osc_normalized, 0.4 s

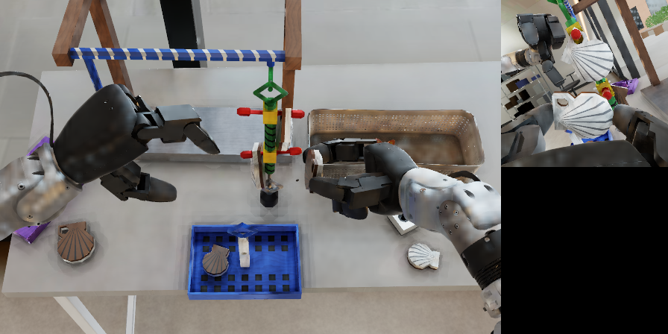R 368 -40 140, -4 99 13, 88 10 -47, 56, tips -24 65 126, -23 130 118, -53 60 57. L 303 92 229, 13 -71 -69, 33 -63 70, 60, tips 6 47 129, 6 116 134, 42 40 58. Camera -3 -1 702, 55 5 -83, 6 -100 -2

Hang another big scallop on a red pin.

[0.092, 0.003, -0.036, -0.126, 0.020, 0.034, 0.73, 0.000, 0.000, 0.000, 0.000, 0.000, 0.000, 0.000, 0.000, 0.000, 0.003, 0.002, -0.001, -0.002, 0.003, 0.005, -0.40, 0.000, 0.000, 0.000, 0.000, 0.000, 0.000, 0.000, 0.000, 0.000]
